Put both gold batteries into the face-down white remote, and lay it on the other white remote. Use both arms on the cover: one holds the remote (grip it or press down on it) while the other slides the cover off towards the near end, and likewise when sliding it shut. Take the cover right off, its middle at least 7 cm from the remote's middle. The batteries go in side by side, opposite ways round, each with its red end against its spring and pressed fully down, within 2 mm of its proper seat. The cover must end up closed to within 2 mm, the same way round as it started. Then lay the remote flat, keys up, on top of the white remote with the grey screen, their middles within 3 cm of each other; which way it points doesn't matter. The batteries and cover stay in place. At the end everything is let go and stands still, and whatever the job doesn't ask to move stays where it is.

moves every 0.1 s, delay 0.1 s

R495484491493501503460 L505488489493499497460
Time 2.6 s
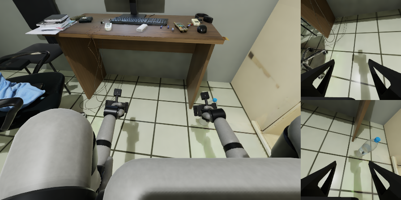C546 R583659384511566574598481502089e572605267 L443653387487564576598518501089e454604269

R488465483487502507460 L509477476485499494460
R483454483486502508460 L513465477485499493460
R485453485486502507460 L509467477484498494460
R486458486488502507462 L511468479485499494463
R485459489490501507479 L510467483488499494479
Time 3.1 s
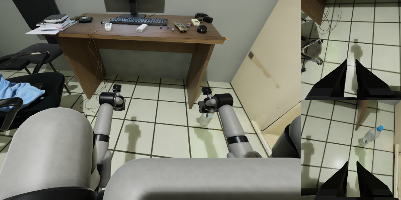C546 R576643372505586551600493502002e573603270 L449640374495584553600506500001e453602270

R489463492492501505500 L508470486491499495500
R492465495494501504500 L505473488492499497500
R496467498497501502500 L504473492495500498500
R502468498 L499470495497500500500
R502467499 L495470496
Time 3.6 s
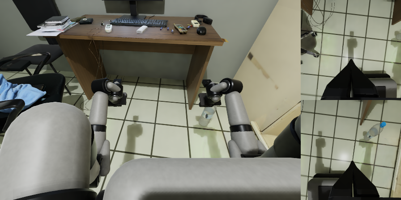C545 R575631369499590543600500502000e578598276 L457629369501590544600498501000e457598275

R500468500 L498471497
R500467500 L498472497
R499467500 L498472497
R499467500 L499472497
R499468500 L499473497
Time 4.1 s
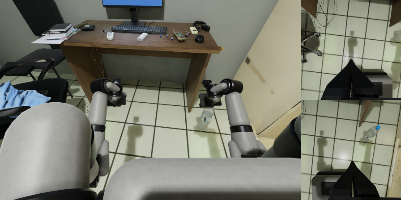C547 R573634367500590543600499501000e574601273 L454632368501590544600499500000e452600274

R498467500 L499473496
R498467500 L499472496
R498468500 L499473496
R498469500 L498473497
R497469499499500501500 L498473497
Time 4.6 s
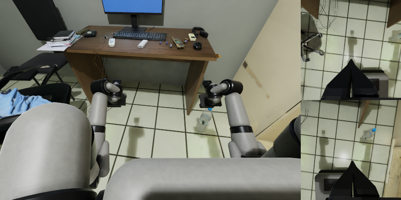C546 R574631368501591542600499501000e575598275 L455629369501590544600499500000e454597275

R495469500 L498473497498499501500
R495469500 L499474496
R496469500 L501474496
R496468500 L501474496
R496467501 L500473497
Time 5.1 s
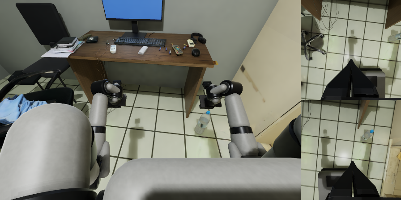C546 R578635363501591542600499500000e578600270 L459633364501590543600499500000e457600271

R496467501 L500471497
R496467501 L500471497
R497467501 L499471497
R498467501 L498471498
R497466502 L500470498
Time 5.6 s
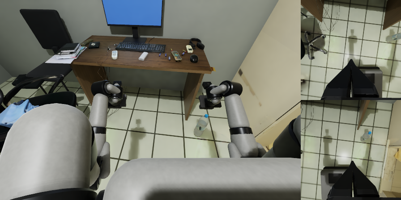C546 R575630363501591542600499500000e575596270 L456629365501590543600499500000e454596271

R495465502 L501469498
R495466501 L501470498
R495467501 L502471498
R495468500 L501472497
R495468500 L501472496
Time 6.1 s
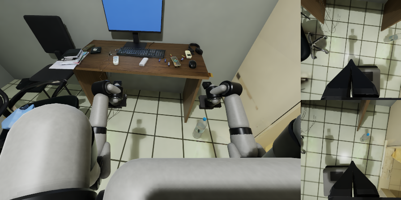C546 R575634366501591542600499500000e576600272 L457632367501590543600499500000e455599273

R495468501 L500471496
R495467501 L501471497
R494469499500498501500 L501472496499501501500
R494471498500497501500 L502474495499503501500
R493476494500492500500 L503479491499508501500
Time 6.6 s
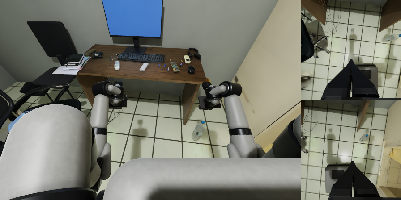C546 R574631367500591542600500501000e579598273 L458629368501590543600499499000e453597273

R493480490500487500500 L504484487499512501500
R495486487500483499500 L501490484499516501500
R497490485501481499500 L501493482499518502500
R495489486501481500500 L500493483500519502500
R496490486501481499500e542469491 L502492485501520501500
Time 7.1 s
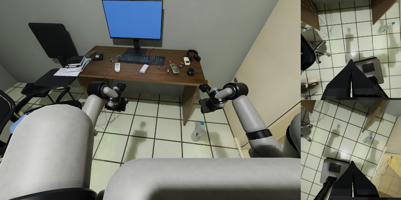C546 R571630355488591539596500529000e595590265 L462628356514591540596498471000e437590265

R494490486501480500500 L500492484501519502500e457462490
R496490486501480499500 L500491483500519502500e461457492
R498489486501481498500 L502492483500520502500
R497488486501480499500 L500492485501519502500
R496490487501482499500e526451498 L499492486501518502500
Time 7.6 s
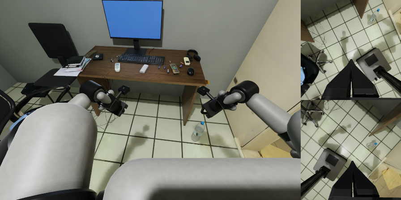C546 R566626347473591532580502561000e612573261 L465624348527590534580499440000e419572261

R499492489501485499500e519458499 L499494487500515502500e482460497
R499492492501488499500 L499495490500512502500
R498493496501493500500 L499495495501507501500
R496496495500493500500 L499496496501506501500
R495496494500492501500 L501498493500508501500
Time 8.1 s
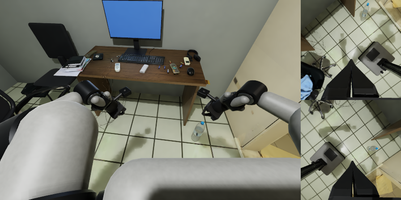C546 R566625343470591528568500574000e619558260 L466622344532590529568500427000e412558260

R496495493500491501500e506477500 L500499492499508501500
R497495494500491500500e505476501 L501497493500508500500e495477500
R499495495500492499500 L501496493500508501500e495476501
R500494499501496500500 L497497496500505502500
R499497500 L497497501
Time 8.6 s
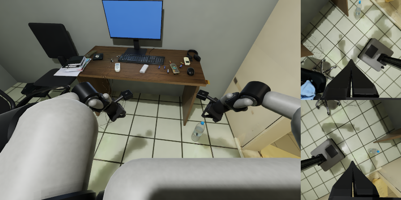C546 R566624340467591524558500581000e621552260 L467622340534591525559500419000e411551260

R497497500 L498499500
R497496500
R497497500
R497497501
R497497500
R497498500
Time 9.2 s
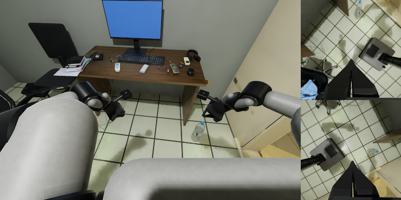C546 R566624340467591524558500581000e621551260 L466622340534591525558500419000e410550260

R498498500
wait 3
B505500501
B510500501
B515500500
B518500500
B519500500
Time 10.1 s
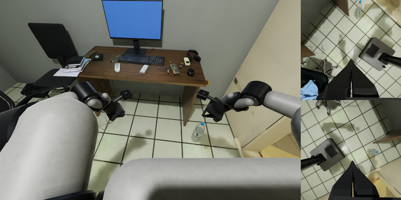C546 R566623342466591524558500582000e621551261 L466622342534591525558500418000e410550261

B519500500
B519500500
B519500500
B519500500
B519500500
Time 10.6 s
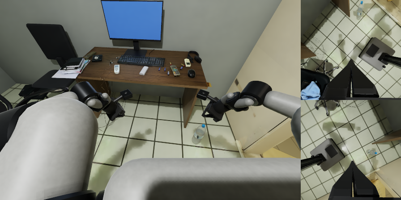C546 R567622343467591524559500581000e622549262 L468620344534591524557500418000e411548263

B519500500
B519500500
B519500500
B519500500
B519500500
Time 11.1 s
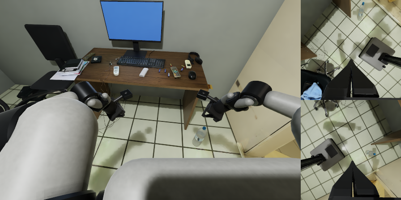C546 R564623343466591524558500582000e619551263 L464622343534591525558500419000e409550262

B519500500
B519500500
B519500500
B519500500
B519500500
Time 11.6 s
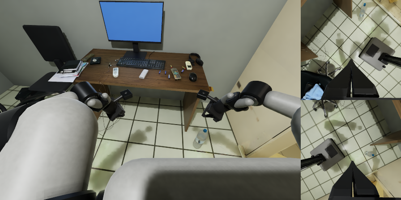C546 R565626343466591524558500581000e620553262 L465624343534591524558500418000e409552263

B519500500
B519500500
B519500500
B519500500
B519500500
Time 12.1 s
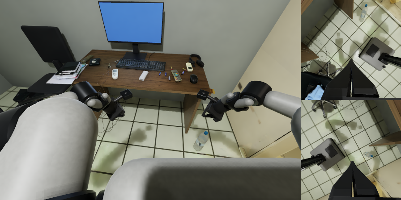C546 R563621347466591523556500583000e620549268 L464620345534591525560500420000e410548263

B519500500
B519500500
B519500500
B519500500
B519500500
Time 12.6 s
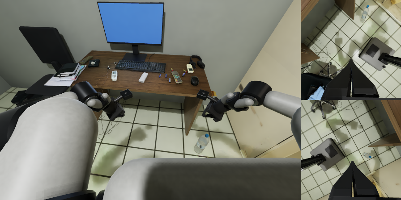C546 R563626345466591524558500581000e618554264 L464625345534591524558500418000e408553264

B519500500
B519500500
B519500500
B519500500
B520500500
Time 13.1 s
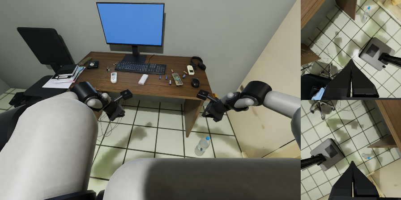C545 R562628347466591524558500582000e617555267 L463627347534591525558500418000e407555266

B520500500
B520500500
B519500500
B519500500
B519500500
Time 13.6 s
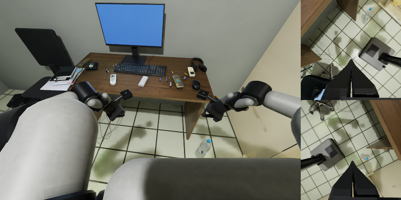C546 R568624340466591524558500582000e624551260 L469622339534591525558500419000e413550259

B519500500
B519500500
B519500500
B519500500
B519500500
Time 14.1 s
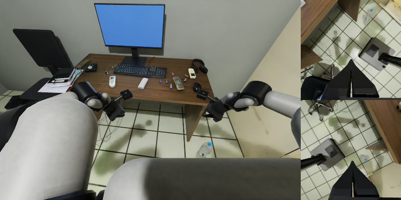C546 R562625346466591524558500582000e618552266 L463624345534591525558500419000e407552265

B519500500
B519500500
B519500500
B519500500
B519500500
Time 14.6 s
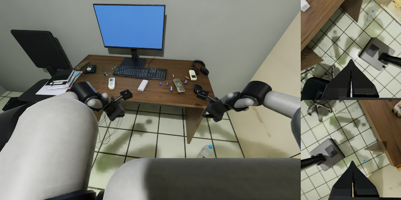C545 R569621344466591524558500581000e625549264 L470620345534591524557500418000e414548264

B519501500
B519501500
B519500500
B519500500
B519500500
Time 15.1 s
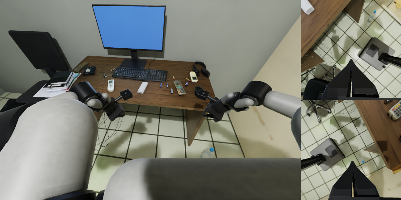C546 R564626345466591523557500582000e620554265 L465625344534591525558500419000e409553263

B519500500
B519500500
B519500500
B519501500
B519501500
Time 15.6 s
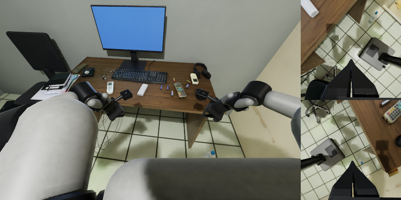C546 R564624345466591524558500582000e619552265 L464623345534591525558500419000e409551264

B519501500
B519500500
B519500500
B519500500
B519500500
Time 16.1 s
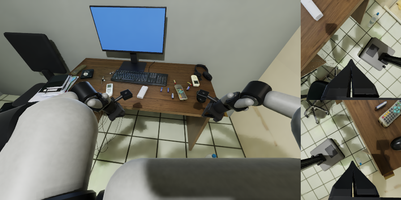C546 R566625345466591524558500581000e621552264 L466623345534591524558500418000e410551264

B519500500
B519500500
B519500500
B520501500
B520501500
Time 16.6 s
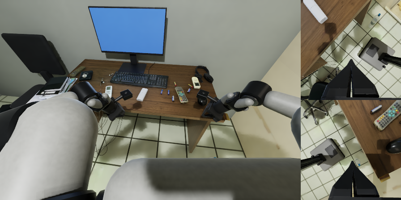C546 R563624343466591524558500582000e619552263 L464623343534591525558500419000e408551262

B520501500
B519500500
B519500500
B519500500
B519501500
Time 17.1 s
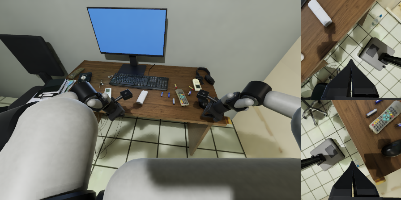C546 R567620346466591524558500581000e622548266 L468619347534591524558500418000e411547266

B519501500
B519500500
B519500500
B519500500
B519500500
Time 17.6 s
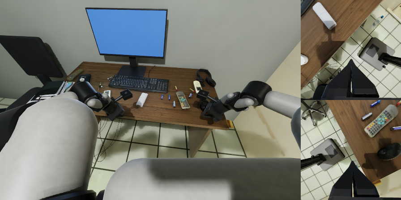C546 R564629344466591523557500582000e620556264 L465628343534591525558500419000e409556262

B519500500
B519500500
B519501500
B519501500
B519501500
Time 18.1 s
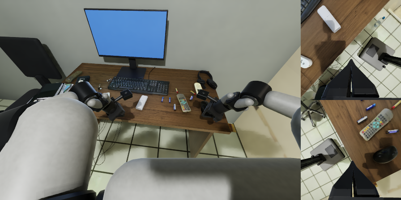C545 R565627340466591524558500581000e620555260 L466626340534591524558500418000e410554260

B519500500
B519500500
B519500500
B519500500
B519500500
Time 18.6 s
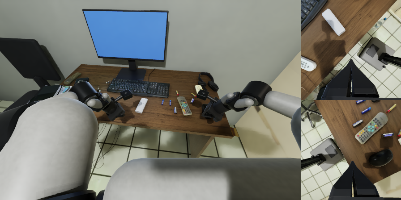C546 R564626343466591523556500583000e620554263 L464625341534591525559500419000e410553259

B519500500
B519501500
B520501500
B520501500
B520500500
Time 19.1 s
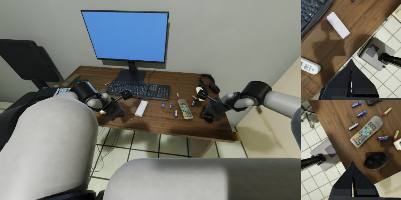C546 R569622346466591523557500582000e625550266 L470621345534591525559500419000e415549264

B519500500
B519500500
B519500500
B519500500
B519500500
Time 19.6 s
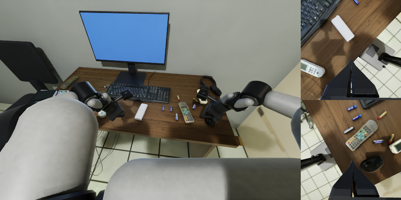C546 R562626343466591523557500582000e619554264 L463625342534591525559500419000e408553261

B519500500
B519500500
B519501500
B519500500
B519501500
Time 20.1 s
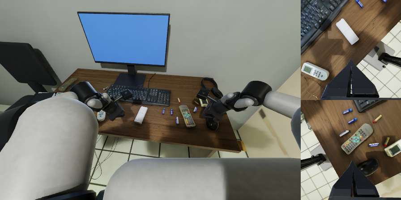C546 R563624345466591524558500581000e618552264 L464623346534591524557500418000e407551265

B519501500
B519501500
B519500500
B519500500
B519500500
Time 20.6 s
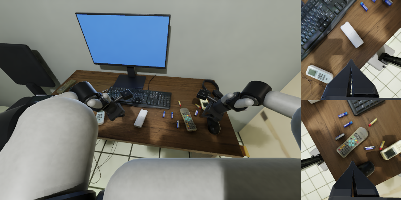C545 R565625345466591524558500582000e620553265 L466624345534591525558500418000e410552264

B519500500
B519500500
B519500500
B519500500
B519501500
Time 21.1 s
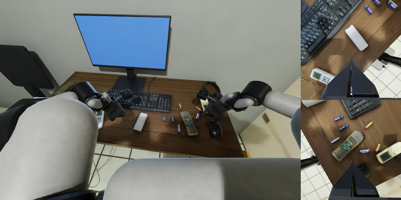C546 R566625346466591524558500582000e622552266 L467624346534591525558500419000e411552265

B519501500
B519501500
B519500500
B519500500
B519500500
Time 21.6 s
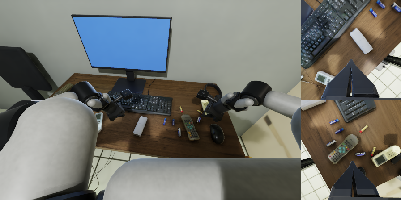C546 R564624345466591524558500581000e619552264 L465623345534591524558500418000e409551264

B520500500
B520500500
B520500500
B519501500
B519501500
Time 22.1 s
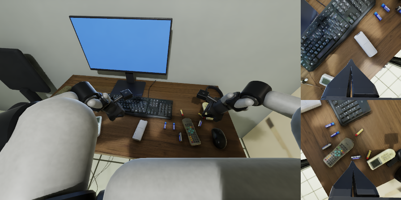C545 R563626345467591524559500581000e618554264 L464625346534591524557500418000e407553266

B519501500
B519500500
B519500500
B519500500
B519500500
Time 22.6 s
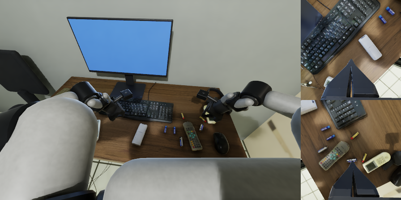C546 R564624342466591524558500582000e620551262 L465623342534591525558500419000e410551261

B519500500
B519500500
B519500500
B514500500
B509500500
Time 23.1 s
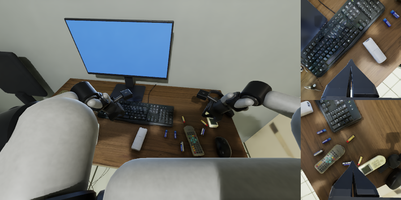C545 R567622347466591524559500581000e622549265 L468620347534591524557500418000e411548266

hold
hold
hold
hold
R488501496499492498500 L503501500500506497500
R475503491498484496500 L506503499500512495500
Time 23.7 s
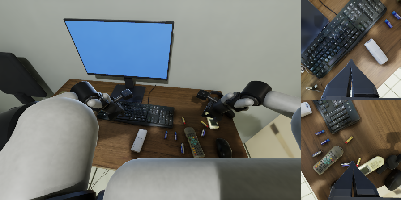C545 R566622344467592522555500583000e621550266 L470620346538590523554500416000e411548266

R468502491498481496500 L504505499500515496500
R470499494499482496500 L504504499501515496500
R473499496500483495500 L506503500501515495500
R472500495501482495500e490493519 L507504499500515495500
R473501495501482495500e489492520 L507504500500514495500e502503504
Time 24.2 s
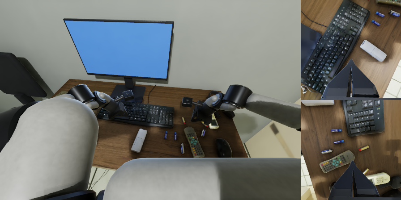C545 R550625337469595506524502597000e617552273 L472621347549586513528498404000e411548266

R474499498501482495500 L510502500501515494500e503505504
R473498498502482495500 L508498504502515495500
R471501494501481495500 L507497507503515495500
R471502493501481495500 L509499505502515494500
R472500496502482495500 L509500503501515494500
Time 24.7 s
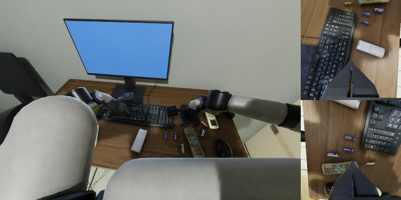C545 R536627333477597497490501600000e610550282 L475623347559581499501499400000e413553268

R472499496502482495500 L509500502500515494500
R471500495502482495500 L509500502500515495500
R471500495503481495500 L510501502499515495500
R471499494503481496500 L511502502498516494500
R471499494503481496500 L511502502498516494500
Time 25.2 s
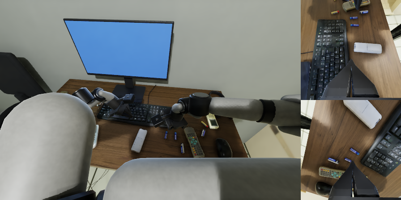C545 R521628329486599494458500591000e601550291 L479624346563575480473497404000e419561273

R471499495504482495500 L511501502498515494500
R471498494504482495500 L511499503499515494500
R470497494504481496500 L510500504499515495500e519501525
R471498494504481496500 L510500504498515494500e520497528
R471500494504481496500 L510497504498516494500
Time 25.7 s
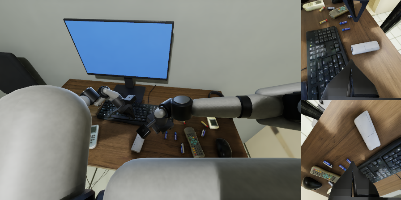C545 R507628324496600496431500572000e590549299 L481627346560569459447496415000e429565285

R471503493505481496500 L513496505499515494500
R471504494505481497500 L514497503499515494500
R472506493505481497500 L514497501499513495500e542462545
R475507495505483497500 L514494502501510497500e538473532
R483505496503489498500 L515492504502506497500
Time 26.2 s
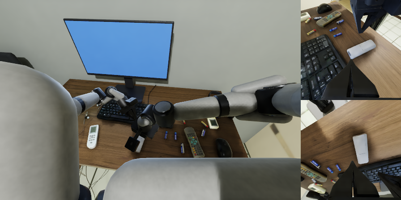C545 R493631320501600503411500546000e578550305 L485630344554562444429498430000e442556300

R488503499502493499500 L515497496501503498500
R492503501503494499500 L511502490
R493503499502494499500 L510502491
R493502499502495499500 L505500494
R494502502502497499500 L504499496
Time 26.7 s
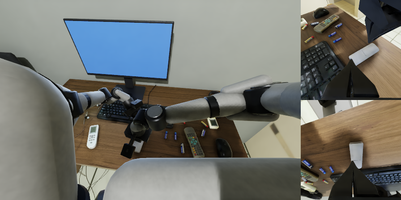C545 R489632319502600506407500536000e573551306 L491630340553562441426500433000e446553302

R495502501502497499500 L505499496
R495501500502496499500 L505500496
R495502499501496499500 L505500496
R496502501501497500500 L504501496e503494502
R498501502 L503500498e504494503
